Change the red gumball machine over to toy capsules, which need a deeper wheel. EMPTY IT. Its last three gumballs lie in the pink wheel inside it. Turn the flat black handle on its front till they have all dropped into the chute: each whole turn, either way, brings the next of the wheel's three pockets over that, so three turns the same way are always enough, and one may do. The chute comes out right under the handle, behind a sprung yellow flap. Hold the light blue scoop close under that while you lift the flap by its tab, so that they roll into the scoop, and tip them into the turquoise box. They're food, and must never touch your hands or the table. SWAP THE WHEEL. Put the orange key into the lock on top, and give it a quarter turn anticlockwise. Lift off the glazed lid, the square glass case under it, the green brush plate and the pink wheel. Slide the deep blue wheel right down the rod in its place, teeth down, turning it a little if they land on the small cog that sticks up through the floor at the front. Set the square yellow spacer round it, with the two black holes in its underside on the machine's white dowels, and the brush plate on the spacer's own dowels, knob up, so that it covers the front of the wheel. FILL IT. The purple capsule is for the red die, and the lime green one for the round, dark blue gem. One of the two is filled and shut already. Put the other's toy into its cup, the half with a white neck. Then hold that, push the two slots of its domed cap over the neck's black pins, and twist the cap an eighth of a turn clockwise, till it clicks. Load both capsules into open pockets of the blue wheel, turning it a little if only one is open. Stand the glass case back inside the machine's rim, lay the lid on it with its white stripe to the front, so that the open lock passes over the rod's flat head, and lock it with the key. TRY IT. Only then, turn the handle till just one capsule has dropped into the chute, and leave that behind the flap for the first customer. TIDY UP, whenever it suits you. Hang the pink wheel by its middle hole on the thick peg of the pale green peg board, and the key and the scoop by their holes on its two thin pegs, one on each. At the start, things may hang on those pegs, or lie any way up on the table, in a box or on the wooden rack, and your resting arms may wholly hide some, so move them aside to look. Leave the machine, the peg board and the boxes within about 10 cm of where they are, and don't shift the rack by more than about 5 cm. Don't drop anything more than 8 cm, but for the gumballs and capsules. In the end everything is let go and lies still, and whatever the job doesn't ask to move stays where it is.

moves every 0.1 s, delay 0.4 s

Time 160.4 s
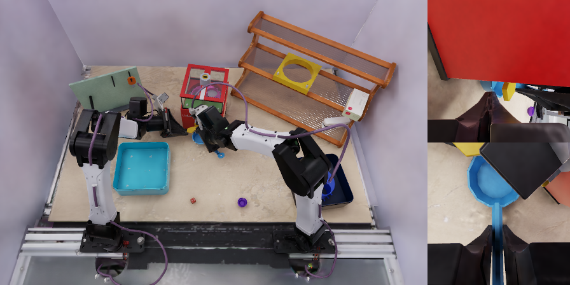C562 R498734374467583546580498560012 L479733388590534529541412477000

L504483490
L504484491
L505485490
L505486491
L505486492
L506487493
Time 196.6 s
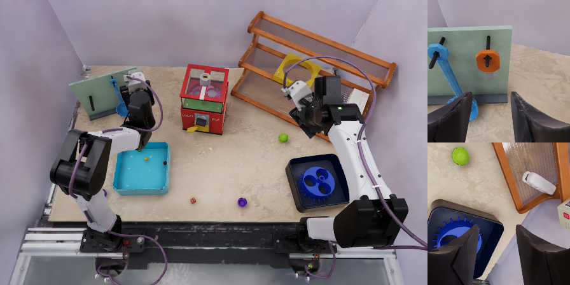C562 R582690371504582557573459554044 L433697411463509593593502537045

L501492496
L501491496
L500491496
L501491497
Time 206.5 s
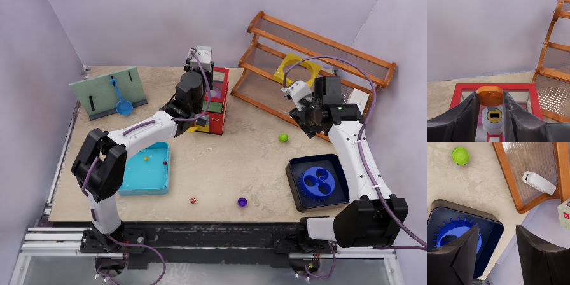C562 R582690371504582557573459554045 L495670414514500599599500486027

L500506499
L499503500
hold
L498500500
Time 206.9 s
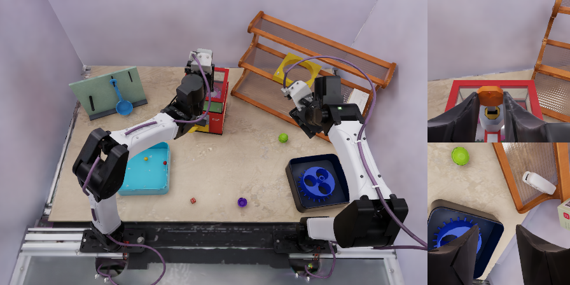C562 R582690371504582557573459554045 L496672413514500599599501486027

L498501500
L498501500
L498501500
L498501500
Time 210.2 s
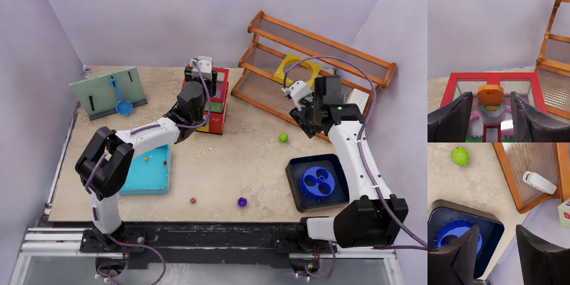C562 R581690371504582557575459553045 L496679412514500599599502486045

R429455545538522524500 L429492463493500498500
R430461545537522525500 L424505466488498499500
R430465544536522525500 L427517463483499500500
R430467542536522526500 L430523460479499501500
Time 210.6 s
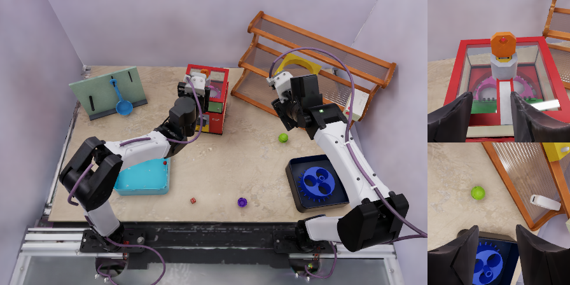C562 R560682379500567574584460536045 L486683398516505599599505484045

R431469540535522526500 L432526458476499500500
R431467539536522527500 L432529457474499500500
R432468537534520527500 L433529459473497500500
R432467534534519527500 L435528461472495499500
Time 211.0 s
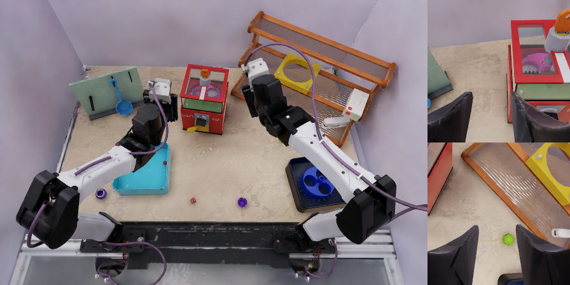C562 R534677389499543590594469516045 L460683387511515598599505489045

R442474529529516524500 L444523467475495499500
R450482524524513521500 L452512474480495498500
R469490516516510515500 L468498485488497499500
R482493511511507510500 L479489492494498499500
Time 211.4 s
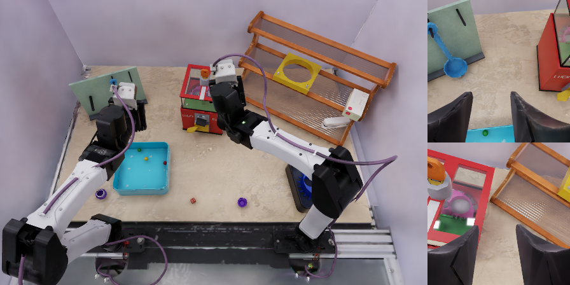C562 R509677398505519598598482498045 L436688377502534594600504497045

R496490507507506507500 L492487496
R500487505506505505500 L496488498
R500487504505504504500 L498490500
R500490503504503503500 L498489501
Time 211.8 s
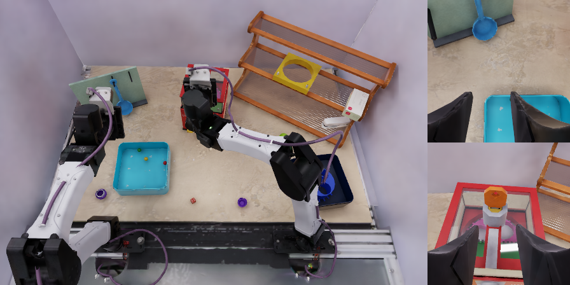C562 R494680403510505599599495490045 L422693371495550586600503504045

R500493503502502502500 L497488502
R500495503502502502500 L497487502
R499496503 L498488502
R499498502 L500492501
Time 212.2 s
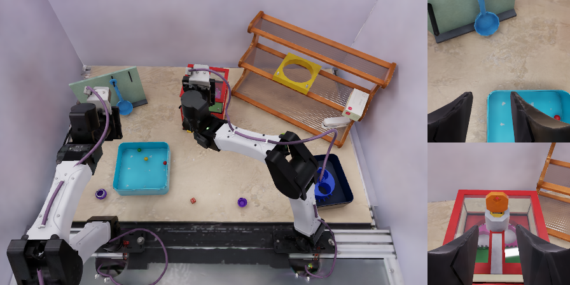C562 R494678403513502599599498487045 L422693371495552585600503503045

L500497500
L500500499
hold
hold
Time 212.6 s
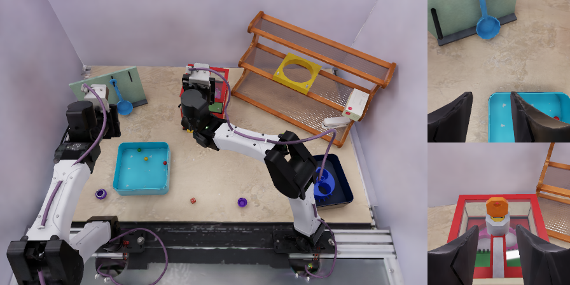C562 R494677404515501599599500485045 L422690371496551586600503504045

hold
R501499507
R502499512
R502500516
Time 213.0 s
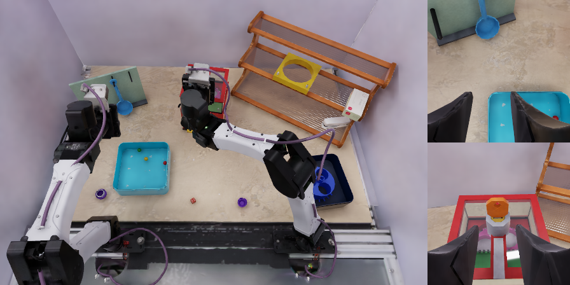C562 R494677404515500599599500485045 L422690371496551586600502503045

R505503516
R505506515
R503506513498498498500
R501506512498498498500
R500506513498498498500
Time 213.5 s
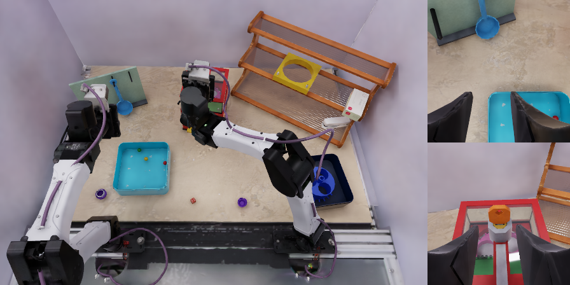C562 R494675406516499599599502484045 L422690371496551586600502503045

R501507513498498497500
R501508510498498497500
R501508507497498497500
R500507505497498497500
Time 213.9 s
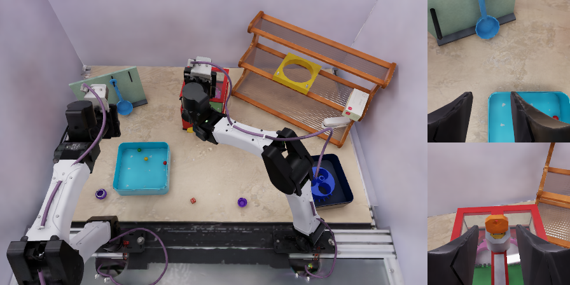C562 R495674410517499599599503483045 L422690371496551586600502503045

R500506504498498497500
R500506504498498498500
R501507503498498498500
R501507503498498498500
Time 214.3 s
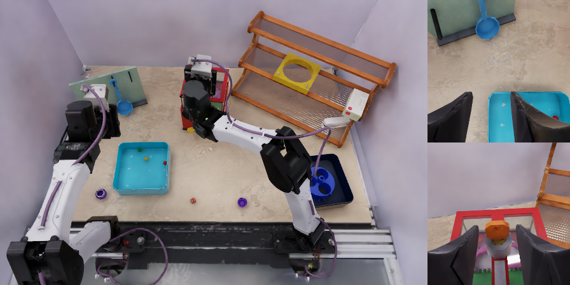C562 R495675412517499599599502483045 L422690371496551586600502503045

R501506502
R500505501
R500504499
R500503499
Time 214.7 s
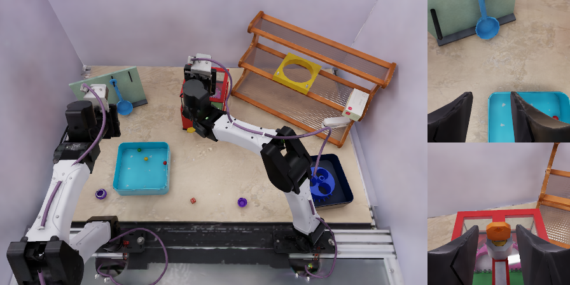C562 R495675412516499599599502484045 L422690371496551586600502503045

R500503499
R501503499
R501503499
R501503499
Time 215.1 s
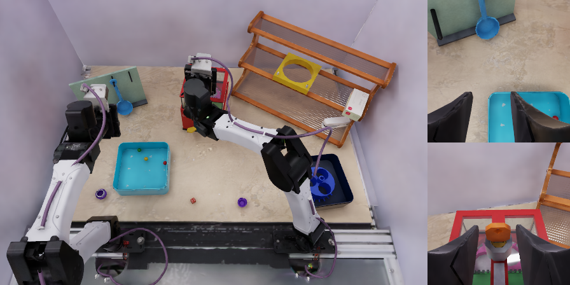C562 R495676413514500599599500486045 L422690371496551586600502503045

R501502499
hold
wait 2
R500499500500500500460
R500499500500500500460
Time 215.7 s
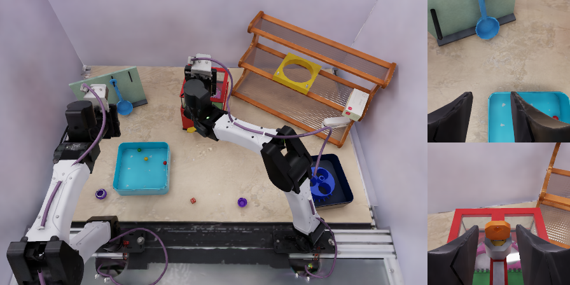C562 R495677413514500599599500486045 L422690371496551586600502503045

R500499500500500500468
R500498500500500500473
R500498500500500500473
R500499500500500500473
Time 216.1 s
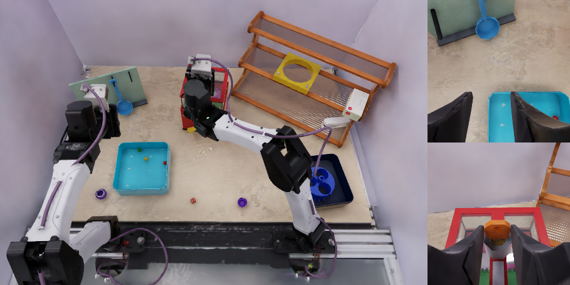C562 R495677413514501599599500486029 L422690371496551586600502503045

R488496500501488501490
R476493500502475502490
R475494497502462501490
R475495492502452500490
R476496489501446500490
R476497486501444500490
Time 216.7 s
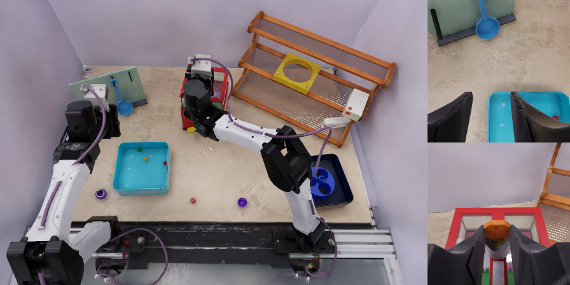C562 R495677413511500599599500489027 L422690371496551586600502503045

R478499483500443500490
R480500480500443500490
R483501479500444501490
R486502477499445500490
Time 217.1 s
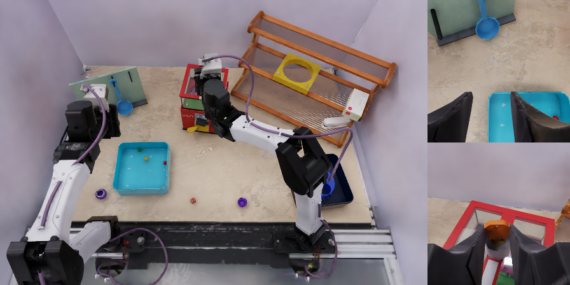C562 R494677413477501597597499523027 L422690371496551586600502503045

R489503477499446500490
R489503477498446500490
R492504477497446499490
R496505478495446499490
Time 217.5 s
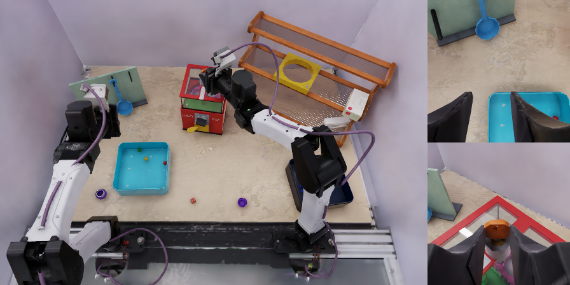C562 R494677412432502573573500568027 L422690371496551586600502503045

R498503482496451499490
R500502487496455499490
R500501491497464499490
R500500495498471500490
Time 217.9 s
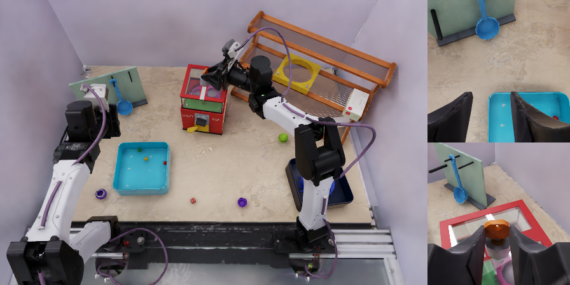C562 R494677412407501536536500593027 L422690371496551586600502503045

R500499496500481500490
R500499499500488500490
R500500500501493500490
R499501500501495500490
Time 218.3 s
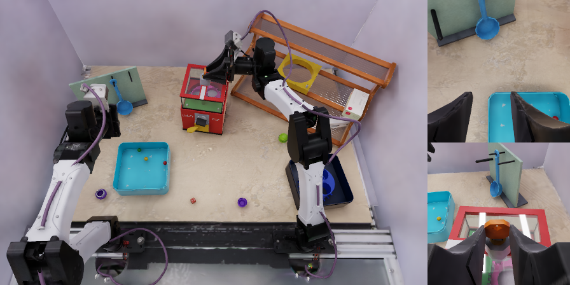C562 R494677412400501502502501600027 L422690371496551586600502503045

R499501500502497500490
hold
hold
hold
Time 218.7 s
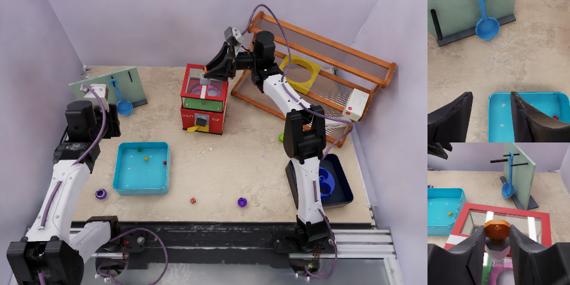C562 R494676412400500491491502600028 L422690371496551586600502503045

hold
hold
hold
hold
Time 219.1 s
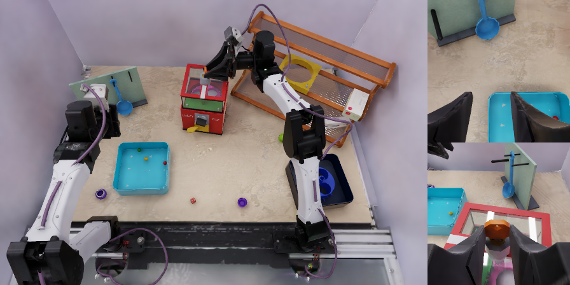C562 R494676412400500490490502599028 L422690371496551586600502503045

hold
R499501500501500500518 L500500500500500500513
R499501500501500500518 L500500500500500500513
R499501500500500500517 L500500500500500500509
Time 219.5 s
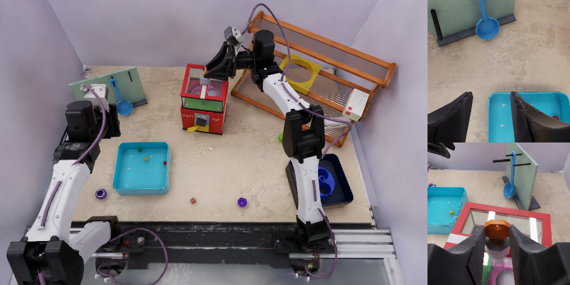C562 R494676412401500489489502599027 L422690371496551586600502503045

hold
R500496499
R500495499
R500495499
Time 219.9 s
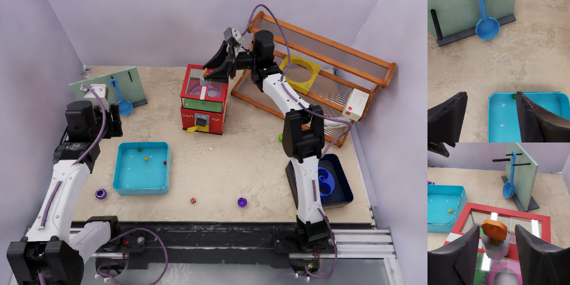C562 R494677412401500488488499599044 L422690371496551586600502503058

R508498499 L510495506502503499500
R516500499499500499500 L521490512504507499500
R532507501496509495500 L543482523506514498500
R547513503492518491500 L561477531507519498500
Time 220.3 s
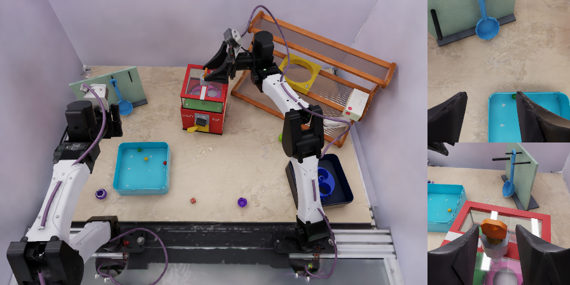C562 R494678412401500488488500599044 L422690371496551586600502503058

R563513492486530486500 L572476536507521498500
R571504482485538482500 L575478537507520497500
R577501469484542478500 L574481537506517497500
R579504463482544475500 L574484537505514497500
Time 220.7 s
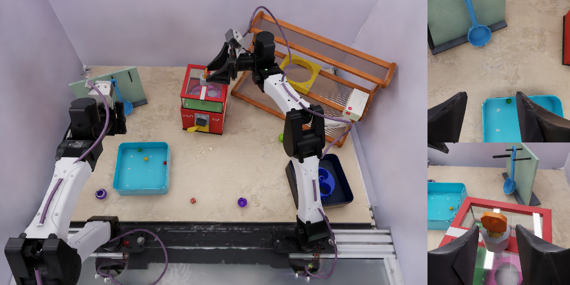C562 R497681412401502490490504599044 L428687375502548588600502496058

R583514461480546474500 L574487537503511497500
R586525459477547473500 L573490537503509498500
R587529458475548473500 L571492536502506498500
R588529456474548474500 L570495535501504498500
